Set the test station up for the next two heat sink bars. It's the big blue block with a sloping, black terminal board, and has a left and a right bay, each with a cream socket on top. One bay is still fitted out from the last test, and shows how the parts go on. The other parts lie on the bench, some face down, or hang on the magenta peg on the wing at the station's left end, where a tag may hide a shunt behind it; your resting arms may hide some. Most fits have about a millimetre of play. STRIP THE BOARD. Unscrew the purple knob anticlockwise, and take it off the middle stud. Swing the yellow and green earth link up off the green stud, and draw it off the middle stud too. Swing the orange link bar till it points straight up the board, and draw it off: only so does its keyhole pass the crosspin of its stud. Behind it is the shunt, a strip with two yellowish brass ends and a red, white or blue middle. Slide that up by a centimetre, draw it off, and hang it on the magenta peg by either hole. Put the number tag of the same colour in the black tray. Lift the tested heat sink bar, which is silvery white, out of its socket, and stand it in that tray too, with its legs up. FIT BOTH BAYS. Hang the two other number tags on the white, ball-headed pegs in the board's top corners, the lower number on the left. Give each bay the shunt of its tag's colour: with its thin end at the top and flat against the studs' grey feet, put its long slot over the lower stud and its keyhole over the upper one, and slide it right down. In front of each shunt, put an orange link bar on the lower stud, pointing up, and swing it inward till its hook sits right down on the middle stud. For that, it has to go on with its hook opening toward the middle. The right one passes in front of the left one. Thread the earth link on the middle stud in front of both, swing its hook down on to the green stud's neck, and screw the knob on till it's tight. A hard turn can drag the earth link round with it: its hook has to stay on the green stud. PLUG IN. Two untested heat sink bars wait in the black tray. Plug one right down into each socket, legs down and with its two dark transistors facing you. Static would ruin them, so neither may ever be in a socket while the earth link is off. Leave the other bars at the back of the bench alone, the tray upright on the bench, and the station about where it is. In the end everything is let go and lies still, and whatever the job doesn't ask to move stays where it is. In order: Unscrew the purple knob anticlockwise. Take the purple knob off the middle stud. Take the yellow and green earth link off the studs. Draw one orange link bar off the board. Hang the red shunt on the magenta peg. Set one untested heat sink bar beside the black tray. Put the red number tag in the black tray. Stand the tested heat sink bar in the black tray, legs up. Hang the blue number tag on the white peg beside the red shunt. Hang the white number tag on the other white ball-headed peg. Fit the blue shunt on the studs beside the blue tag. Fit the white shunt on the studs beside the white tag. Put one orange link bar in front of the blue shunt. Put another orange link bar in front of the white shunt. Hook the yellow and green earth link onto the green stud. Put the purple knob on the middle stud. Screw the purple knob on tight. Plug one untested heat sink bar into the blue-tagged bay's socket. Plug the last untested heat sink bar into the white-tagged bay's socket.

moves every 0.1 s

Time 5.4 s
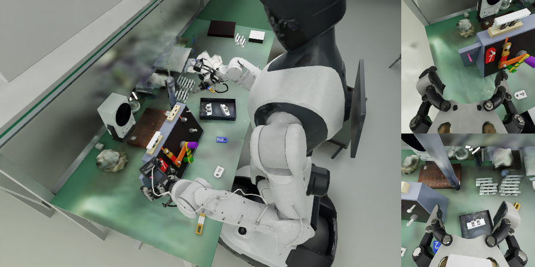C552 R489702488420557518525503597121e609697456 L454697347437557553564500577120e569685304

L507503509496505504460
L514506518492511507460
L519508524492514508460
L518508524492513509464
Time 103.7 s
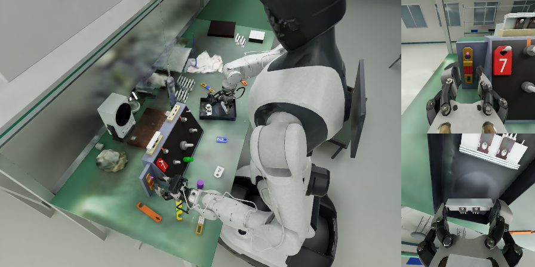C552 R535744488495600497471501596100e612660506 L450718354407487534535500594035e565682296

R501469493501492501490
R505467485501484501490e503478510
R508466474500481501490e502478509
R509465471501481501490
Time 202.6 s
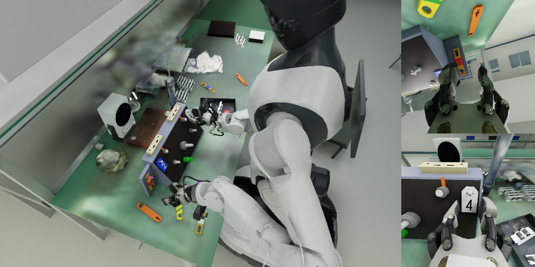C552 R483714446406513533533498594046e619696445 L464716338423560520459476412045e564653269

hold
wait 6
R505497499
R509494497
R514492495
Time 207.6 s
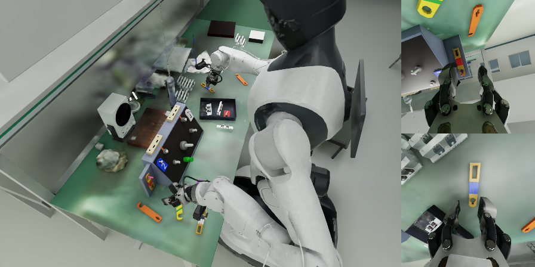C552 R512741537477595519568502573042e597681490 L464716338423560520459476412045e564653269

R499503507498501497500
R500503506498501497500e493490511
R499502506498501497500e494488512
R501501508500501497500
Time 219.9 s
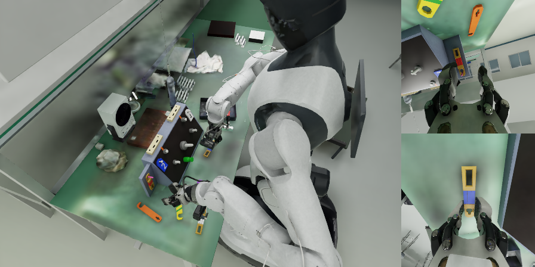C552 R512750420491596475412504547024e570672491 L464716338423560520459476412045e564653269

R501503499
R501503499
R502503500e497497501
R502502499e497496501
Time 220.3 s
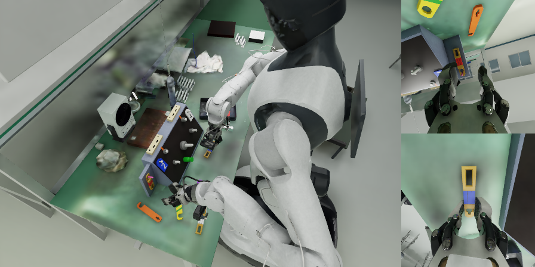C552 R512751419491596475412504547024e570672491 L464716338423560520459476412045e564653269

R500502501
R500502501
hold
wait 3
R501500499500500500514
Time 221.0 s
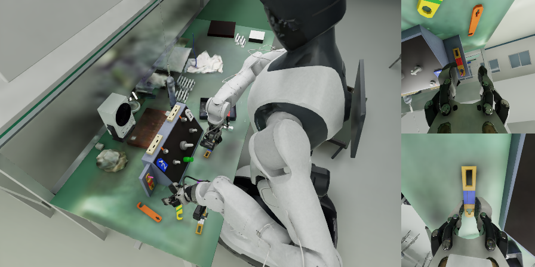C552 R512751419491596475412504547024e570672491 L464716338423560520459476412045e564653269

R501500500500500500513
R500500500500500500510
hold
hold
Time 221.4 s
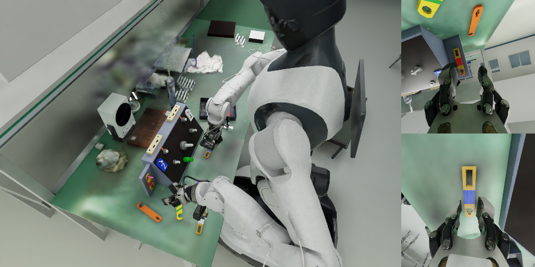C552 R512751419491596475412504547035e570672491 L464716338423560520459476412045e564653269

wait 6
R500495500 L505501503496507502496
R500490500 L511502505492515504500
R500485500 L515505504491517504500
R499482501 L516506503491516503500
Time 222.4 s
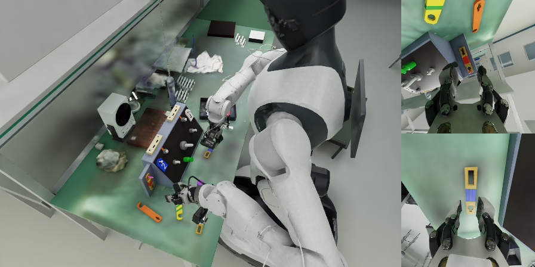C552 R513747419492596475411504546035e570671492 L468716340424558529444465425042e562647266

R501483506506503505500 L515506504490516504500
R503485512513506509500 L514505504490516505500
R513488518513505510500 L514506504491515504500
R518490525511504510500e513487517 L513505503492514504500
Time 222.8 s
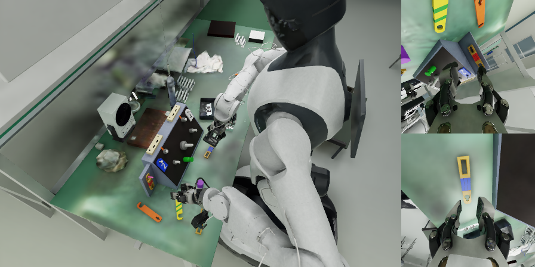C552 R515741425477597492416485553035e572669495 L473718342428557539432452445042e559640263

R517494522508503506500e509486515 L509504502494510504500e499492498
R515493523506501507500 L508504501494508503500e499495499
R515492528506502510500 L509503503494509504500
R519493532506503509500 L510503504494510504500
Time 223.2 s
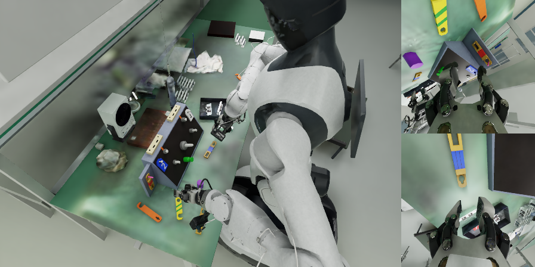C552 R521738436465594502421469553035e580664502 L476719344430556544429443459042e557637262

R513496517503501504500 L506503501497506502500
R513496518502501505500 L506503501496506502500
R514492526502501509500 L507503502494508504500
R520493532502502509500 L508503503494510504500
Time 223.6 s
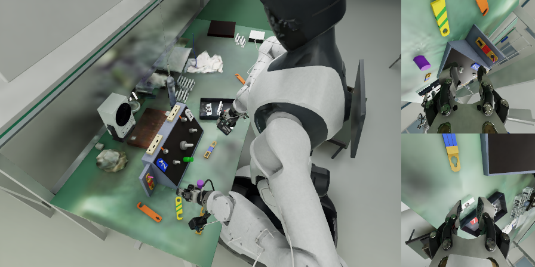C552 R525735446454589506426458553035e591659507 L479719345432555548428437471042e555635262

R514496521501502505500 L506503502496506502500
R514496521500501505500 L506503502496506503500
R513492527499501509500 L507503504495508505500
R519493534499502509500 L508504503494509505500
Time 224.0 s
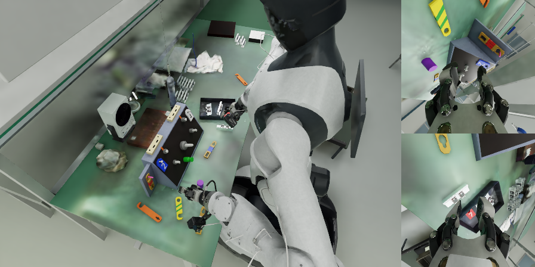C552 R530732455444583506432450554035e606650511 L481720347434555551430431483042e553633261

R514495522500501505500 L506503501496506502500e502499500
R514495523498502505500 L506503501495506503500e503499500
R513490526495501510500 L506502503494508505500
R518491535496502510500 L509503504494509505500
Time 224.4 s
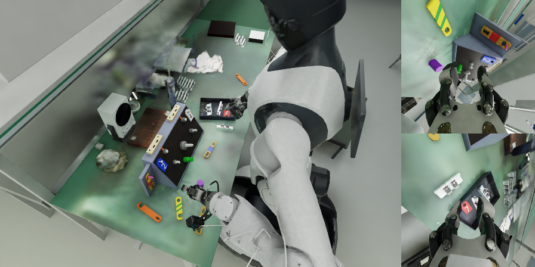C552 R535728465434575502439445558035e622637510 L484721348436555554433425497042e552633261

R517490535494502511500 L510504504493511506500
R516488535492502512500 L511505504491512507500
R513493527495502507500 L507503503494508505500
R510493523493502507500 L508503504494509505500e500500500
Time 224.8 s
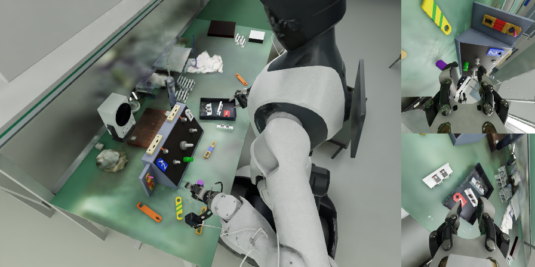C552 R540724475423564495449443565035e633625506 L487722350440554558442420514042e548631261

R507487521488502511500 L510504505491513507500e499500500
R507493520494503506500 L511505505490513508500
R504499509 L511505506490513509500
L512505507491514509500
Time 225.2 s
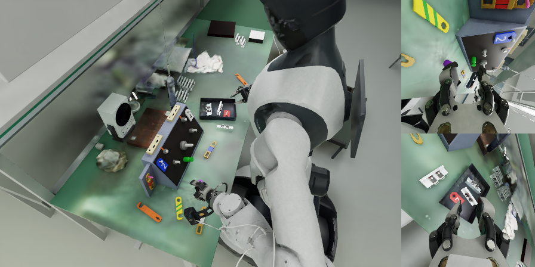C552 R542721480419558492454445570035e637621504 L492723353444555562457417536042e546631261

L511504508491514509500
L510504507490513509500
L510503508490513509500
L510503509491514508500
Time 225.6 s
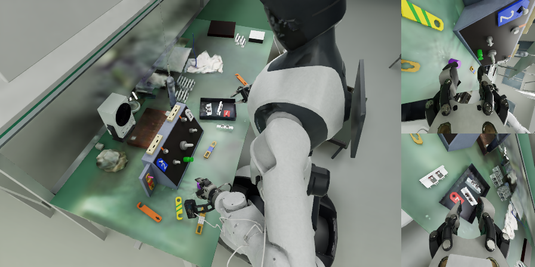C552 R542721480419558492454445570035e637621504 L496725355449557564478419555042e541631261

L510503509491514509500
L508503508491513509500e495503501
L507502508493510506500e498503501
L505501506495508505500
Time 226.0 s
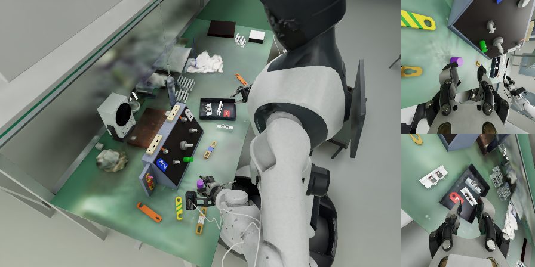C552 R542721480419558492454445570035e637621504 L499726358454560566497425566042e539631262

L503500504497505503500
L503501503497504503500
L504501505496506504500
L504501505496506504500
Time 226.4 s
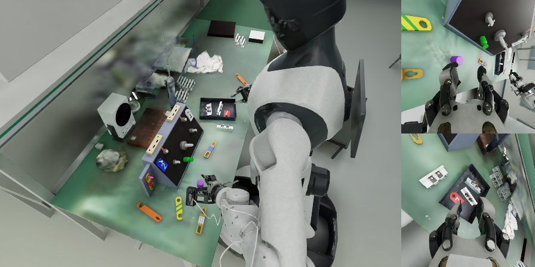C552 R542721480419557492454445570035e637621504 L500727360456561566506429570042e537632262

L504501505496507504500
L504501504497505503500
L501500503
L500499501
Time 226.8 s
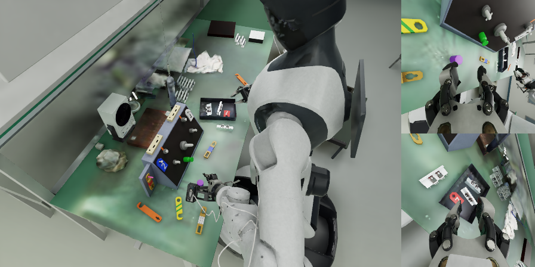C552 R542721480419557492454445570035e637621504 L501727361457562566513432572042e536632262

hold
hold
hold
hold
L504502504496506503500
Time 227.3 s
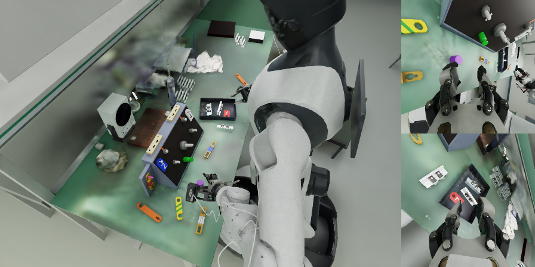C552 R542721480419557492454445570035e637621504 L502727361458562566515433573042e536632262

R499500500 L508503508492512507500
L508503511491514509500
L508503511491515509500
L507502511491514508500
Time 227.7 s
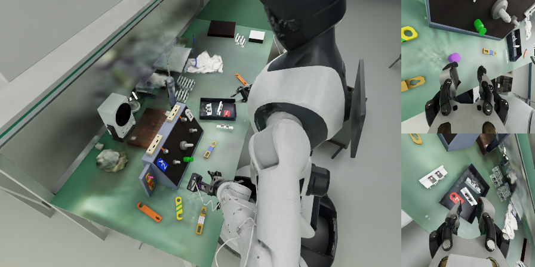C552 R542721480419557492455445570035e637621504 L506729364464567565538447576042e535635263

L506502512491514508500
L506502513492514508500
L506503513492514508500
L506503513492515508500
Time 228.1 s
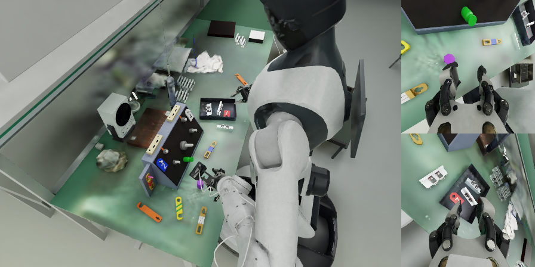C552 R541721480418557492455445570035e637621504 L509731369470571563560462571042e534640264

L505502513492515508500
L505502514491515507500
L505502515492515507500
L503502516493515507500
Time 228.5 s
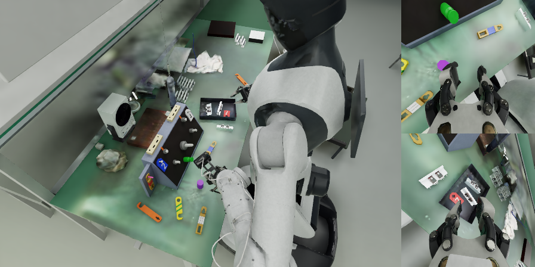C552 R541721480418557492455445570035e637621504 L511732373475576560576477561042e534645266

L504503516492515506500
L504502517492515506500
L504502518492516506500
L503502519493516506500
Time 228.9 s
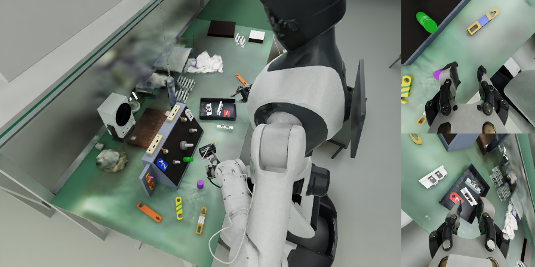C552 R541721480418557492455445570035e637621504 L514734380483583554591493541042e532656271

L502503519493516505500
L501504519492516504500
L500503520492517505500
L499503522493517504500
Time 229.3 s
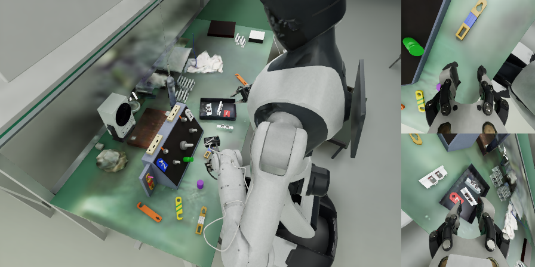C552 R541721480418557492455445570035e637621504 L516736386491588546599502517042e528666280

L500504523493517503500
L498504524493517503500e489526533
L497504525493517503500e487524536
L495505527493517502500
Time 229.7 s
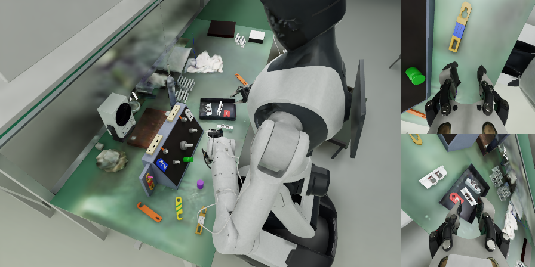C552 R541721480418557492455445570035e637621504 L516738394497592539600505494042e524675291

L495505529493517501500
L493505531494517501500
L493505529495515500500
L493504521496510500500
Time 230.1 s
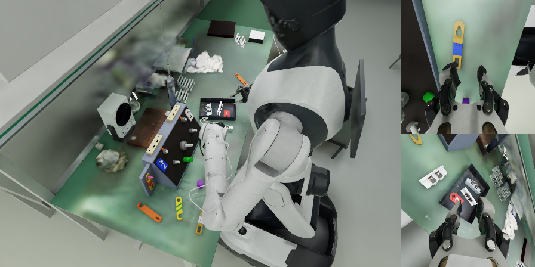C552 R541721480419557492455445570035e637621504 L514741406506596529595503468042e515681309

L494503517497507500500e477495524
L495503515497506500500e476491521
L492502513498506501500
L495501511499505500500
